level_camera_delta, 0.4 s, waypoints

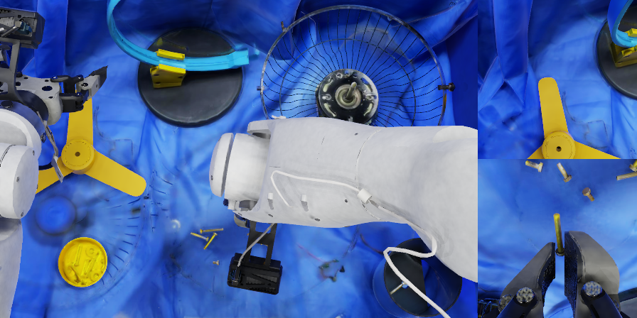R 25 953 188, 1 100 0, -99 1 17, 5. L -245 815 359, 9 61 79, 99 1 -12, 120. Camera 1022, 0 96 27, 100 0 0

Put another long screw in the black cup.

R520414494501526501495
